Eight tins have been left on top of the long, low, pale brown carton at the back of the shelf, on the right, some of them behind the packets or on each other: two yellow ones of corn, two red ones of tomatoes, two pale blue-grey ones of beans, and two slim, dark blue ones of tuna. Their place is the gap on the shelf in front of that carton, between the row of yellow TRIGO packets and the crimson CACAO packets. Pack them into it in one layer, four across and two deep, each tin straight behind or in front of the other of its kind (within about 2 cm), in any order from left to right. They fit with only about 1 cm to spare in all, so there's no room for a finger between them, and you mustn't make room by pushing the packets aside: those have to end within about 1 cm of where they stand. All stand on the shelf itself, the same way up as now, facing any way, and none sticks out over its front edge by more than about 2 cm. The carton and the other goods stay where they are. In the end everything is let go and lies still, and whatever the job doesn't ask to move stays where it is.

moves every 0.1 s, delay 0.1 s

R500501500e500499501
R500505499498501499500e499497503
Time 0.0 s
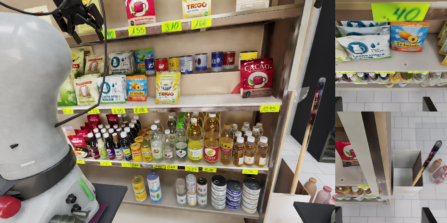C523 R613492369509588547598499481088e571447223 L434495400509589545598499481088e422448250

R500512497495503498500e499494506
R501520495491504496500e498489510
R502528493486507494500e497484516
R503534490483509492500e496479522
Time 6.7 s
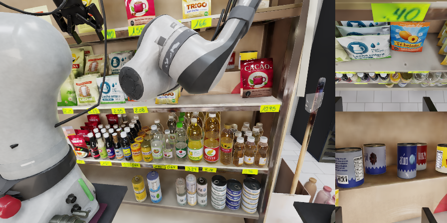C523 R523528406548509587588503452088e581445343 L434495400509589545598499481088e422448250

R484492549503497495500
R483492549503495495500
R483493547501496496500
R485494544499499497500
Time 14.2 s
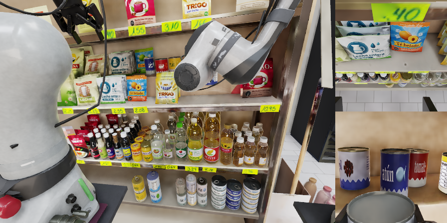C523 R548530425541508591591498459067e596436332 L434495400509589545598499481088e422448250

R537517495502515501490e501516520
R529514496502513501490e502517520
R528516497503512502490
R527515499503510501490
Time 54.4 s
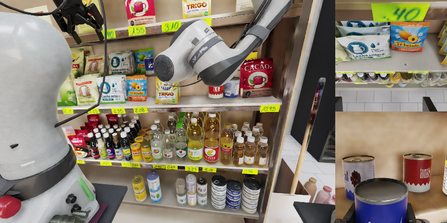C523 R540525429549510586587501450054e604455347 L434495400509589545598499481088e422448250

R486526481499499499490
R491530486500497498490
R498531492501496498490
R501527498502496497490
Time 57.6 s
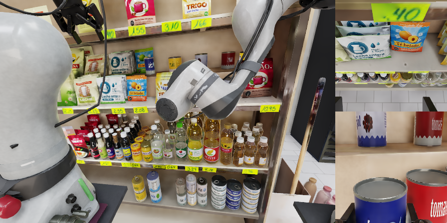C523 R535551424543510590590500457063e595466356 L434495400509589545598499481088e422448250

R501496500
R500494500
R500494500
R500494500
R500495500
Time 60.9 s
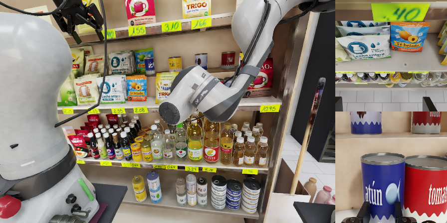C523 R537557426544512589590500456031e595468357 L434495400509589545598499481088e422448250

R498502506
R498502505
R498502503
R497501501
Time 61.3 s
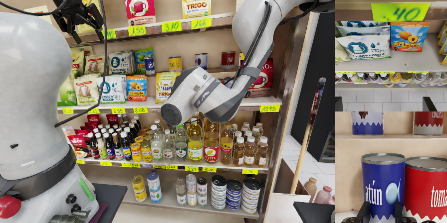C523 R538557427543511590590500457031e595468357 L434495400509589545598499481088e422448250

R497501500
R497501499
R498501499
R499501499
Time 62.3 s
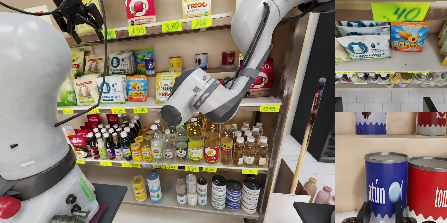C523 R537558427542510590591499458031e593468357 L434495400509589545598499481088e422448250

R501496500e463462483
R500490500e458456478
R501488501e457456475
R502490500e458460474
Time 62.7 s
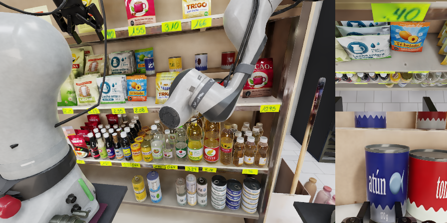C523 R536559427543511590590499457031e585461355 L434495400509589545598499481088e422448250

R503495499e464469476
R504501498
R503507498
R504512497
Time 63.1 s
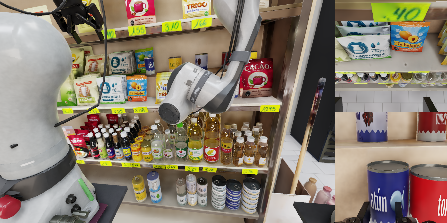C523 R536554428542508590591501458031e574451347 L434495400509589545598499481088e422448250

R504514496
R502512497
R499509497
R498506498
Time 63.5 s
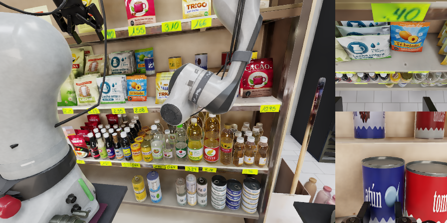C523 R537556427542510590590500457031e574450347 L434495400509589545598499481088e422448250

R498503500
R498500501
R498498501
R498498502
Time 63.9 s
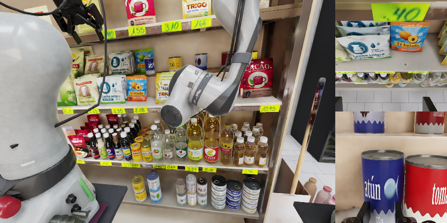C523 R537558427542511590590499457031e574451348 L434495400509589545598499481088e422448250

R498498502
R499498501
hold
hold
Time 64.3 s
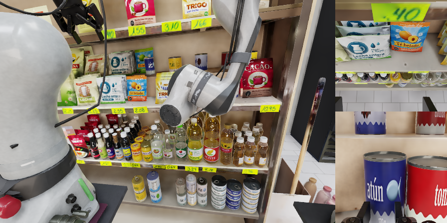C523 R537557427542511590590500457031e574451348 L434495400509589545598499481088e422448250

hold
R501500497501501499500 L499485497
R500499495 L499471494
R499500494 L499468493
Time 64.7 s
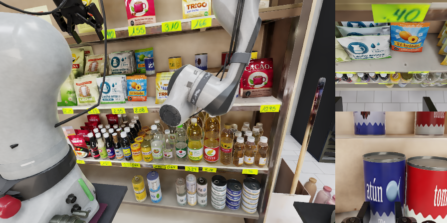C523 R537557427543510590590500457031e574452348 L434494400509589545598499481088e422448250

R498499492502501499500e502508506 L499460492
R498498489503501499500e502510507 L500457490
R498499490 L501464491
R496498485503501498500 L501461491
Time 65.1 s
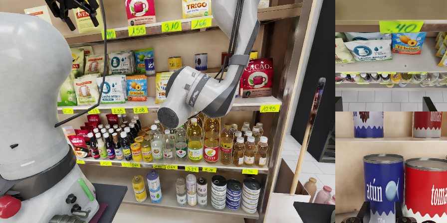C523 R536556425544508589590500456031e574453349 L433483398509589545598499482088e422448250

R495494481504501497500 L502459490
R495493481504500497500e499509506 L503465492
R488485477504499498540e498503502 L503476494
R483477474504498498540 L504489497
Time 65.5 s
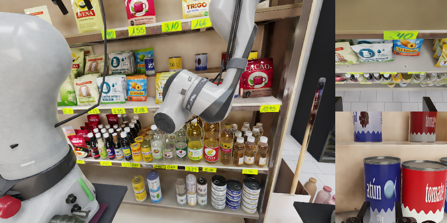C523 R535555421546504589589500454032e573456351 L432471396509589546598500482088e422448250

R482473475503497498540 L505497499
R481466479501496498540 L505501500
R480460484499494498536e509474482 L505501500
R481456489499493498527e513468478 L505501501
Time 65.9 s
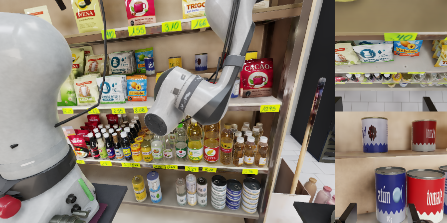C523 R528549415544502590590502456065e573455350 L432470395509589546598500482088e422448250

R482452495498493498518 L505500501
R481454499498492497509 L504500501
R478455501497492497500 L503499501
R484467500497493497500
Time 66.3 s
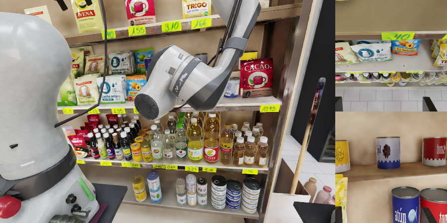C523 R521536415540504592592503460088e577450347 L433470395509589545598500481088e422448250

R481471505498495497500
R477474511499497497500
R471474517499498497500
R475481515499499497500
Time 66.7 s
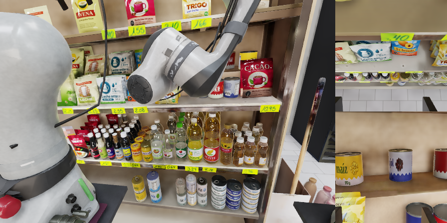C523 R515528417536505593593502463088e578445343 L433470395509589545598499481088e422447251

R472486520499501497500
R469492525500503497500
R465497532500506497500
R472502526500505497500
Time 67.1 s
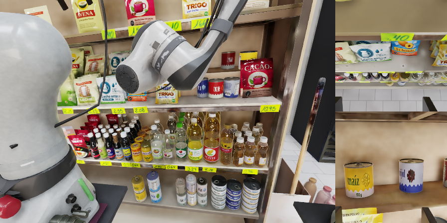C523 R509522423538504592592502462088e575446343 L433470395509589545598499481088e422447251

R473505529501507497500
R473507533502508496500
R470507540503510496500
R474506532503507496500
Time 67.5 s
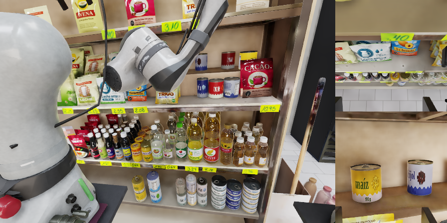C523 R503522431545503589589502455088e567453347 L433470395509589545598499481088e422447251

R474504533502507497500
R477501533502506497500
R478496534502506497500
R479495532502505497500
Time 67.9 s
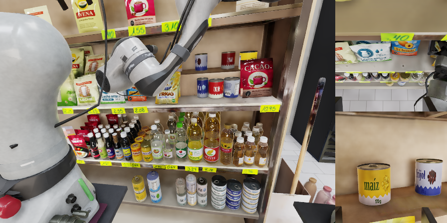C523 R498524440552502585585501448088e559462351 L433470395509589545598499481088e422447251

R482496522502503497500
R484494518502502497500
R487492516501500497500
R488490515502500497500
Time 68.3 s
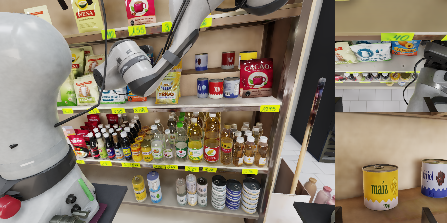C523 R495524446556502583583501444088e555467352 L433470395509589545598499481088e422447251

R489489515502499497500
R488490514502499497500
R487491513501498497500
R486491513501498498500
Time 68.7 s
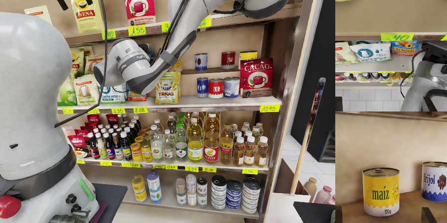C523 R496522450559502581581501441088e554469353 L433470395509589545598499481088e422447251

R485491513501497498500
R485492511501497498500
R485494508501496497500
R485495506502496497500
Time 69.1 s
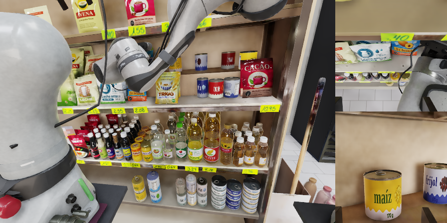C523 R496521452560503580580501440088e554469353 L433470395509589545598499481088e422447251

R486495505502496497500
R486495505502496497500
R486494505502496497500
R488495504502497498500
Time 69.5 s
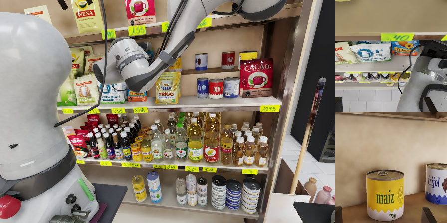C523 R495521452559502581581500441088e553470353 L433469395509589545598499481088e422447251

R492496502
R496497501
hold
hold
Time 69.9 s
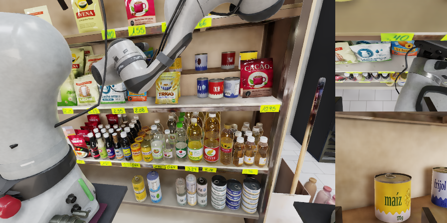C523 R492520453557500582582500443088e552470352 L433469395509589545598499481088e422447251

R502500501
hold
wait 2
R511500511499504501500
R521500522497508501500
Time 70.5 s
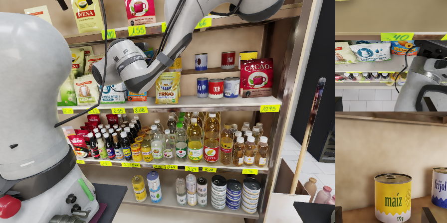C523 R492520453557500582582500443088e552470352 L433470395509589545598499481088e422447251

R520501521497508501500
R525504526497508502500
R527508528497507503500
R520509522497505502500
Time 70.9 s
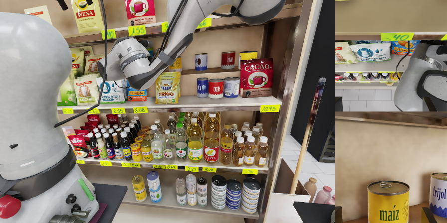C523 R498518460562500578578500438088e552472353 L433470395509589545598499481088e422448251

R523508525497504502500
R524507527498502502500
R527506531
R529505534
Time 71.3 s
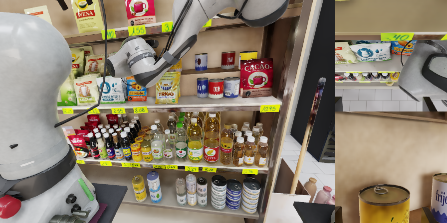C523 R505519468564502577577500436088e555473355 L433470395509589545598499481088e422448251

R525505529
R520505524
R510505513
R503505506
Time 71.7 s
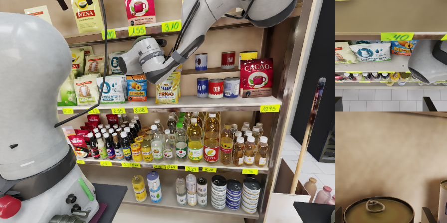C523 R514519477564503576576500436088e558474356 L433470395509589545598499481088e422448251

R499505501
R498505500
R498505499
R498504500
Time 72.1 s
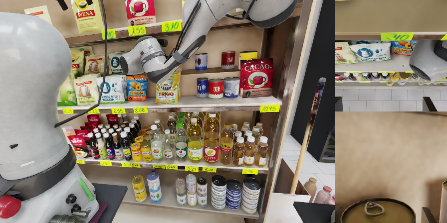C523 R514519478564503576577500436088e559474357 L433470395509589545598499481088e422448251

R498503500499501500460
R499501500500501500460
R500500500500501500460
R501499499500501500460
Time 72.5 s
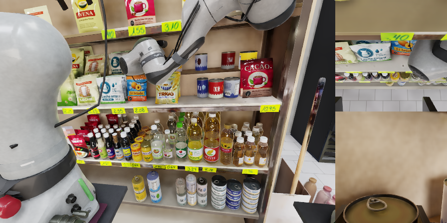C523 R514520478564504576576500436075e558475357 L433470395509589545598499481088e422448251

R501499499500501500460
R501499499500501500460
R501499498500501500460
R501500498
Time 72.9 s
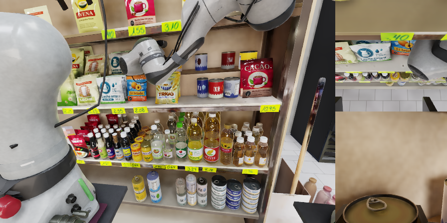C523 R513520478565504576576500435074e558476357 L433470395509589545598499481088e422448251

R501499498
R501499498
R501499498
R501490499502500498490
R501481499504500496490
R501481500504500496490
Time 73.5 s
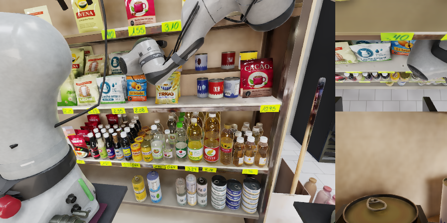C523 R514520478565503576576500435074e558476357 L433470395509589545598499481088e422448251

R500482500504499496490
R504485494504497497490
R509486487504494497490
R515486480504492498490
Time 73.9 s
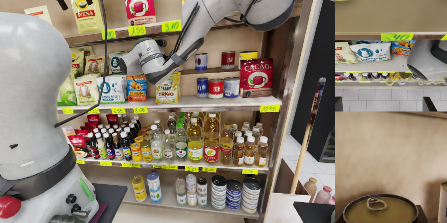C523 R514519477566501575575499434074e559475357 L433470395509589545598499481088e422448251

R520485474504489498490
R524483469504488498490
R526483465504486498490
R527485461504485498490
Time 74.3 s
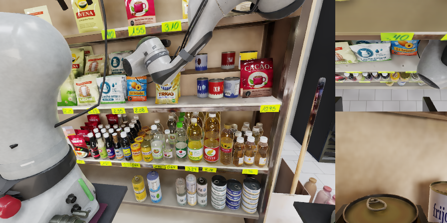C523 R518519472562500579579499438074e565469356 L433470395509589545598499481088e422448251

R527487458504484498490
R527488454503484498490
R527489451503484498490
R526490446503484498490
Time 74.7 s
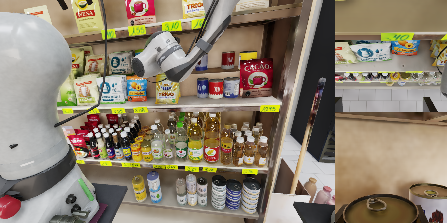C523 R523517463553499585585500447074e575457352 L433470395509589545598499481088e422448251

R525491443503484498490
R521491455503487498490
R518492453502488498490
R515493451502489498490
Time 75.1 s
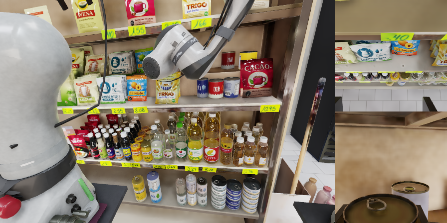C523 R526517451543499590590500457074e582446344 L433470395509589545598499481088e422448251

R513494457501491499490
R511497453501492499490
R510500450500493499490
R511502450499494500490e488464450
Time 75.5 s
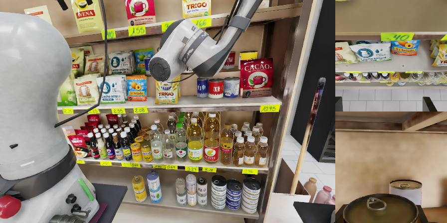C523 R525516441534498594594500466074e584439336 L433470395509589545598499482088e422448251

R510508448498493500490e486466450
R511513449498493500490
R513515452499494500490
R514525459498493500490
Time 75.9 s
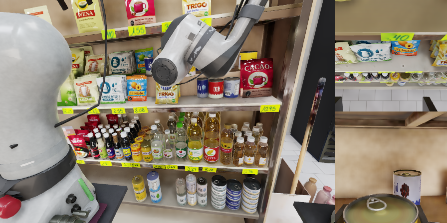C523 R522519428527501596596500473074e582433329 L433470395509589545598499482088e422448251

R514533465497492500490
R513539470496491501490
R511542481498489501490
R510542491499488501490e511513519
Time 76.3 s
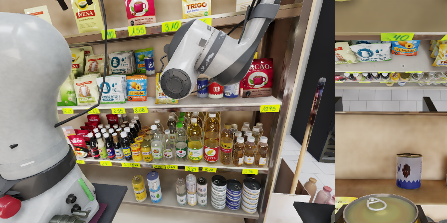C523 R521528419519504598598499481074e582432327 L433470395509589545598499482088e422448251

R510541497500489501490e515518526
R510538499499491501490
R511529499500495501490
R510523498500496501490
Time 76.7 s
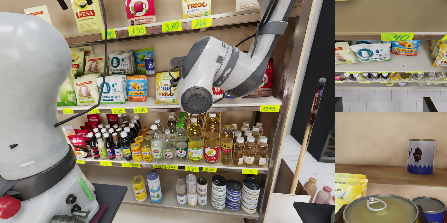C523 R521538419507505600600499493074e584436333 L433470395509589545598499482088e422448251

R509518497501497501490
R508514498501497501490e505509510
R508513498501498501490e504508509
R509512499501498501490
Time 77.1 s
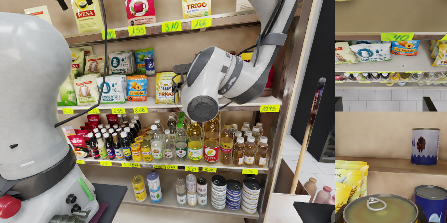C523 R521543419504505600600499496074e586441338 L433470395509589545598499482088e422448251

R510513499
R510513500501498501490
R509510500
R508507499
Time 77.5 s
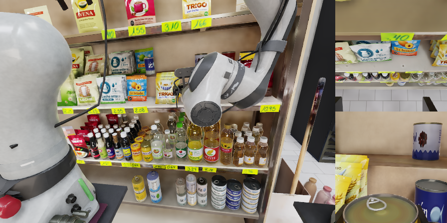C523 R521546419502504600600499498074e588443341 L433470395509589545598499482088e422448251

R508504498
R508502498
R508501498
R509501498
